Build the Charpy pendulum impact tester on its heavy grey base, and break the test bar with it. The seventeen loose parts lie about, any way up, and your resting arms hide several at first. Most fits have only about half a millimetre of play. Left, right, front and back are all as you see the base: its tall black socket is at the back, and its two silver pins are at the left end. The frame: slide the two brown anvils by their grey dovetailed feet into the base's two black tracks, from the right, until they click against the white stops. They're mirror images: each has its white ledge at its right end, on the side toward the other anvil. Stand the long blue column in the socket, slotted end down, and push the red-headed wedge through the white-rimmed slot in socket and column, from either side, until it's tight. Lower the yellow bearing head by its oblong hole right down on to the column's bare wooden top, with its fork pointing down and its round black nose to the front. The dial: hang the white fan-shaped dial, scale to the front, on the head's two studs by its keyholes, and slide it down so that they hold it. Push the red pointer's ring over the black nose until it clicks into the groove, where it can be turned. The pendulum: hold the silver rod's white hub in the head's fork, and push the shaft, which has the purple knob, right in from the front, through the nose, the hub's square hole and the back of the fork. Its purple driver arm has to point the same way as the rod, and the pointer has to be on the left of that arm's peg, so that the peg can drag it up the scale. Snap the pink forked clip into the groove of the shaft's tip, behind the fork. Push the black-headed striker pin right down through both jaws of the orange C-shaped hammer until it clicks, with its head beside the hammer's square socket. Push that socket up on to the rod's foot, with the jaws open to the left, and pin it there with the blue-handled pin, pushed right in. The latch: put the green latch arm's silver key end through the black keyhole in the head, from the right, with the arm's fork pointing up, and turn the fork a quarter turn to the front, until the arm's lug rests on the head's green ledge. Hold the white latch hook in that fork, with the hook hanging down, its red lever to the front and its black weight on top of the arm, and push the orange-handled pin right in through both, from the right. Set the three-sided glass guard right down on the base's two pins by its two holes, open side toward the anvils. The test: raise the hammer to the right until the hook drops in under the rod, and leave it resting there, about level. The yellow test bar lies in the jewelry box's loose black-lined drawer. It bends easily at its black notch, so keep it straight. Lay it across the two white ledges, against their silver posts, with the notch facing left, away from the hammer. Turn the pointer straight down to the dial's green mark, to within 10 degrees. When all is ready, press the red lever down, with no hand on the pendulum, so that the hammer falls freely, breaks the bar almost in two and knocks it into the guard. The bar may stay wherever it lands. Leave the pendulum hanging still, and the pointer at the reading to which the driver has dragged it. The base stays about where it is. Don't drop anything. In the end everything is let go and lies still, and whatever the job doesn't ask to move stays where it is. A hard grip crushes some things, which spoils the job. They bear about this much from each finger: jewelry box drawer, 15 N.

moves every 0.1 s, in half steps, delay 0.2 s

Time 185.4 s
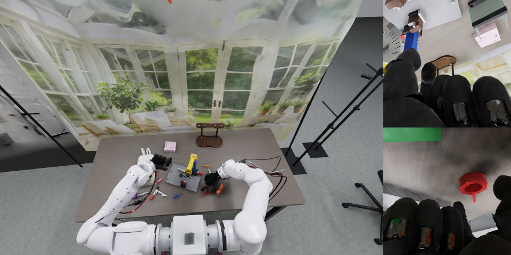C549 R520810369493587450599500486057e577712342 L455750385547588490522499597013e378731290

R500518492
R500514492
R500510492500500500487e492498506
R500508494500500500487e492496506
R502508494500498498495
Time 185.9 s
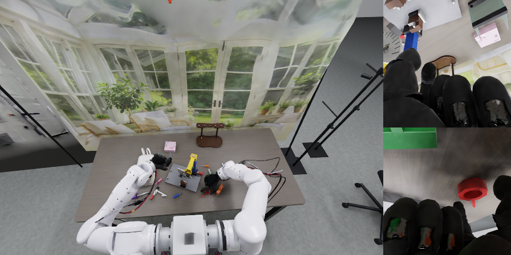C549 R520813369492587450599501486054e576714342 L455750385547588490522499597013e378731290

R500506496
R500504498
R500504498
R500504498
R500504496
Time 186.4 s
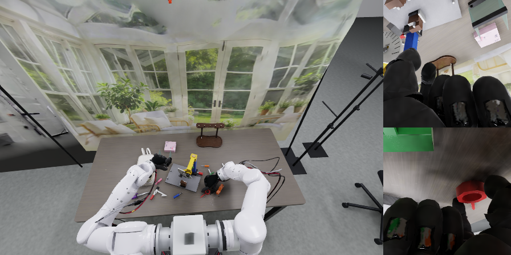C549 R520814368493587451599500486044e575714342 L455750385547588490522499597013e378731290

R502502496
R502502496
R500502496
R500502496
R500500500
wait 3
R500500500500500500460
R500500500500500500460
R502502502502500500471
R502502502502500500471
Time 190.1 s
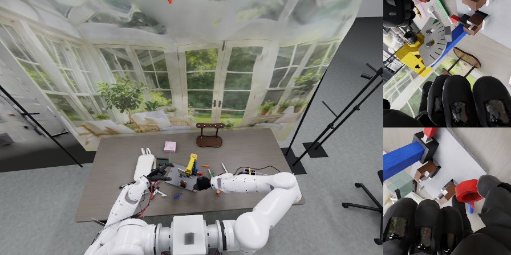C549 R505788368494599515596510472033e600694328 L459755373596523485511516598073e386740266

R465460490534508500490 L505516480486492465500
R465462488532508500490 L505514480486490467500
R463462490532508502490 L505516480484490465500
R463464488532508500490 L507514478484492465500
R463466488532506500490 L507518478486492465500
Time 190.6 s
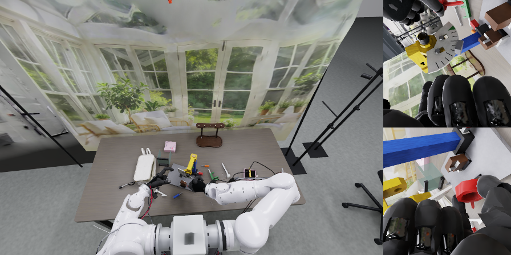C549 R498777369498588547593519468033e599697328 L460758368599492492510525596073e393744258

R463466488534506500490e466538526 L509516478486492465500
R465468490532508500490e463544524 L509516478484492465500
R465468488530508502490 L509514478486494467500
R474480491518502501490 L507512486491496479500
R478486493514502501490 L507510488491496483500
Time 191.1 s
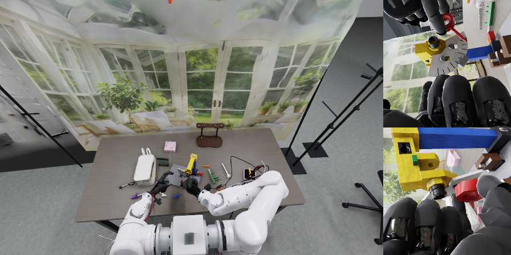C549 R490767368505567574590529468033e590705335 L462760363591458503513534593073e401746251

R484480501518504499490 L505506488491496481500
R480482497516504499490 L507510486493496482500
R484486499514504499490 L507508490495498486500
R488492497508502500490 L504506494496500492500
R494494504506500500490 L502502496
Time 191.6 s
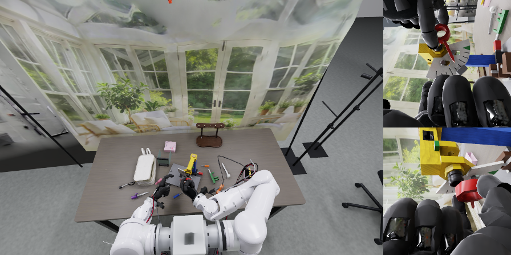C549 R486763367508556583589533469033e584710338 L462762360583446509515537592073e406747248

R497492512506500500490
R497492516508502500490
R497488516508502500490
R497492510
R498494506
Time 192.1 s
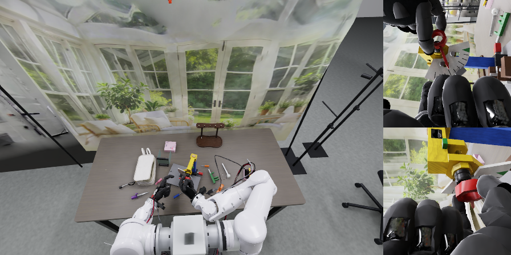C549 R484761369509549586589535471033e581712339 L463762360582443510516538591073e407747247

R498496504
R498496504
R500496504
R500496504
hold
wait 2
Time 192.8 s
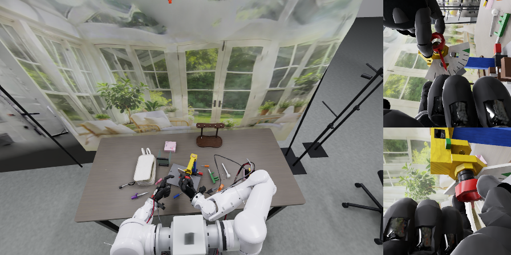C549 R484760369509548587589535471033e581712339 L463762359581443510516538591073e407747247

hold
R500500502
R500500504500502500490
R500500506
R498500506
R500502504
hold
R500500504
R502500504
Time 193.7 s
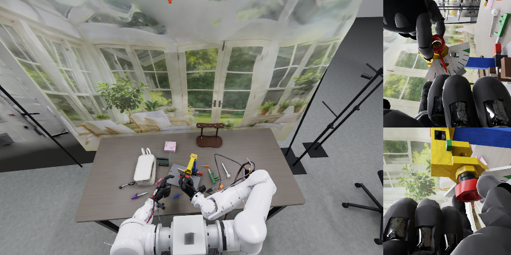C549 R484760371510548587589535470033e581711340 L463762359581443510516538591073e407747247

R502500504
R502500504
R502500504
R502500504
hold
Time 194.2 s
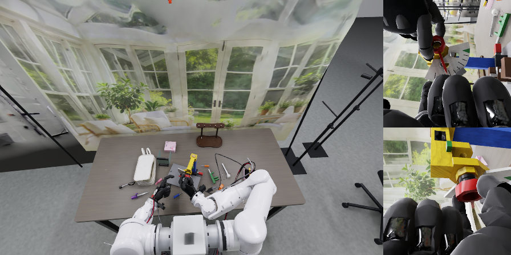C549 R484760372510548587589535470033e581711340 L463762359581443510516538591073e407747247

hold
R502500502
R502500504
R502500504
R502500504
R502500504
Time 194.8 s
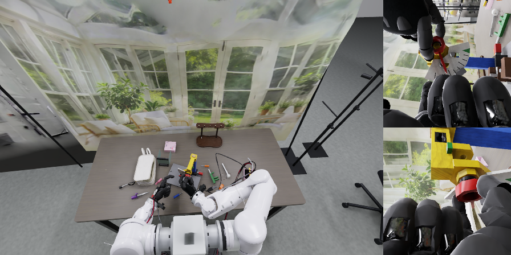C549 R484760372510548587589535470033e581711340 L463762359581443510516538591073e407747247

R504500506
R504500506
R504500506
R502502506
R502502506
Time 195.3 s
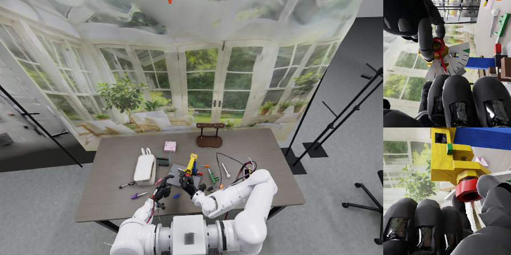C549 R485760373510548587589536470033e582710339 L463762359581443510516538591073e407747247

R504500506
R504500506
R504500506
R500500500
R500500500
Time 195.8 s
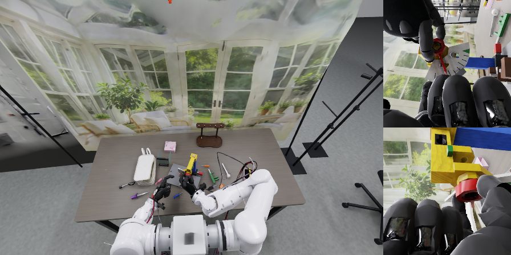C549 R485760374510548587589536470033e582710339 L463762359581443510516538591073e407747247

hold
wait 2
R498500498500498500519
R498500498500498500519
R500500500500500500517
hold
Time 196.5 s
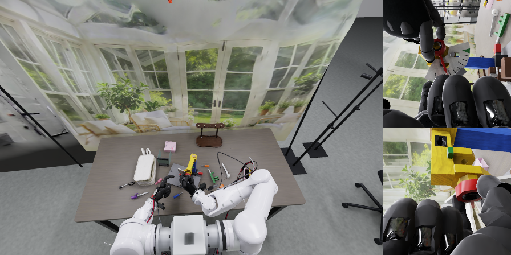C549 R485760374510548587589535470038e582710339 L463762359581443510516538591073e407747247

hold
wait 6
R497490480
R496478460
R491474445
R491476445
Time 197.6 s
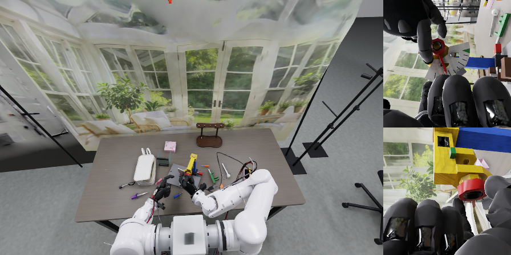C549 R485759374511548587589535470046e582710339 L463762359581443510516538591073e407747247

R494462466
R497448486
R500434502500500502484
R500432504502500502484e520480493
R500456502502500500493e514492493
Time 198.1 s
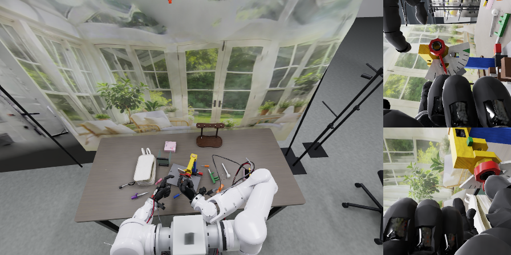C549 R484749364510549587589535470043e582709340 L463762359581443510516538591073e407747247

R502484500
hold
hold
hold
R500496506500502502500e500502500
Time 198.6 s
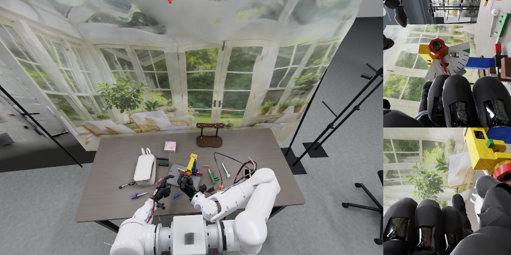C549 R484742365510548587589536471031e584707339 L463762359581443510516538591073e407747247

R489482519504504508500e492510502
R478462539509508517500e482518505
R469442556513512525500e471528508
R466424570514518533500e463536510
R469410582514524541500e458542508
R479404591512526545500e454548505
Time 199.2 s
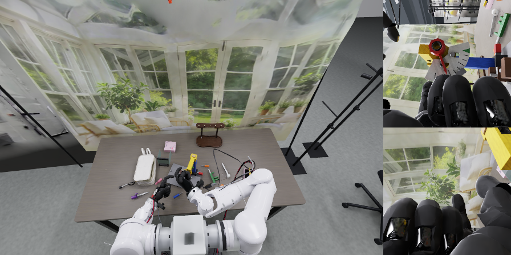C549 R479733373510544589581549467031e581710340 L463762359581443510516538591073e407747247

R497402596509530549500e452550501
R518406599505536550500e450552497
R538420600501538550500e448552493
R555438597497538550500e453548489
R567460588493538546500e457544488
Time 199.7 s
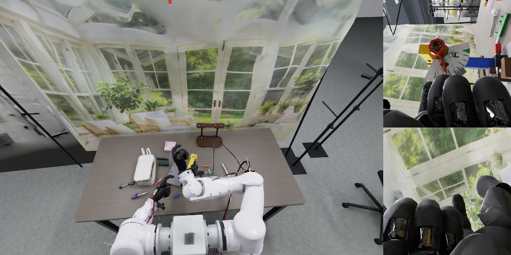C549 R479710396516541590545578456031e570721341 L463762359581443510516538591073e407747247

R570478576492534540500e461540486
R567494562490530533500e469534486
R556504545491522526500e477524489
R535506526493514516500e484516493
R513506511498506506500e492508496
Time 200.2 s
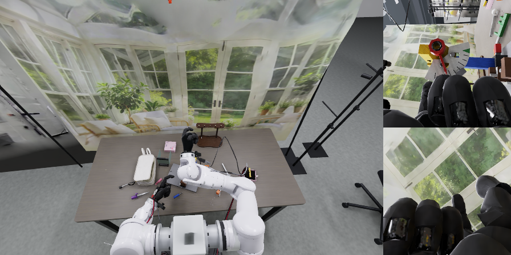C549 R495702415525553581502583445031e560730338 L463762359581443510516538591073e407747247

hold
hold
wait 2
R506502504500502504500e496502498
R523506515495508510500e490508495
R548514531491518518500e482516491
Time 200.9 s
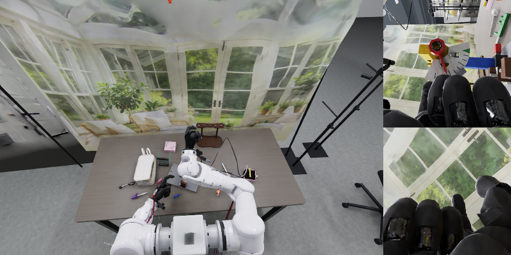C549 R498703418526556579496582443031e558733337 L463762359581443510516538591073e407747247

R576528542486528527500e473524486
R599552548482536535500e467530480
R620580547476542539500e461534474
R632614537470548540500e458538468
R637648520463552544500e456538463
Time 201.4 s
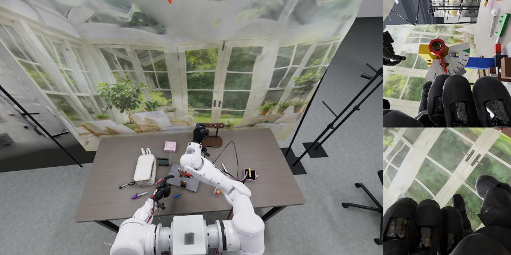C549 R514710426529569567467573440031e553738334 L463762359581443510516538591073e407747247

R634680496459552544500e454538459
R626702469456552542500e456536457
R607714444454550539500e458532456
R584710423454546535500e460526458
R561692409458542532500e466522462
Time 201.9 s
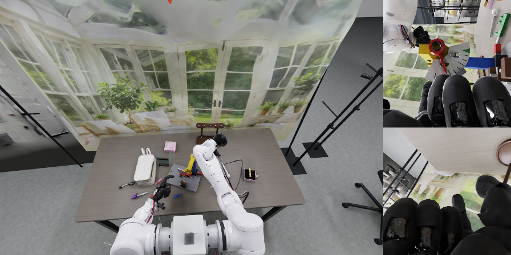C549 R544744428522592534425538446031e544746326 L463762359581443510516538591073e407747247

R541664408462534526500e472518466
R524624423471524520500e479512475
R513574449483516513500e487508483
R503530478494508506500e494504494
R500506496
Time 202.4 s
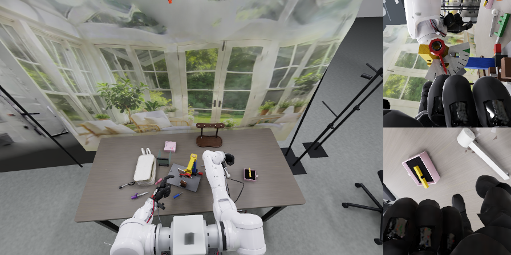C549 R559788407502600496405501468031e536751317 L463762359581443510516538591073e407747247

hold
hold
hold
R500516500
R500528498
R500534494
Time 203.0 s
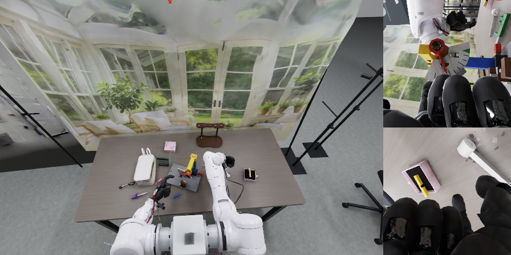C549 R559791406501600494404499470031e535751316 L463762359581443510516538591073e407747247

R500522496e474500493
R500518496e472498494
R494520496
R500520496
R500518496
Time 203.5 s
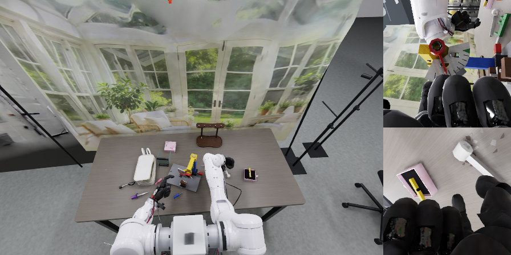C549 R559796405501600494404499470031e532751315 L463762359581443510516538591073e407747247

R500518496
R500520496
R500514498
R502508498
hold
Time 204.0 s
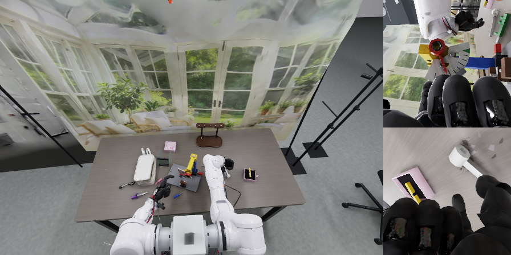C549 R559800405501600494404499470031e532751315 L463762359581443510516538591073e407747247

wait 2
R502508498
R502514498500498498500
R500518498
R500518498
R500512498
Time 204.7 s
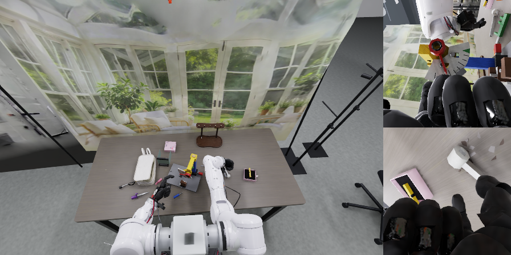C549 R559801405501600494405499470031e532751315 L463762359581443510516538591073e407747247

R500512498500498498500
R500514498
R500518496
R500516498500498498500
R500512498
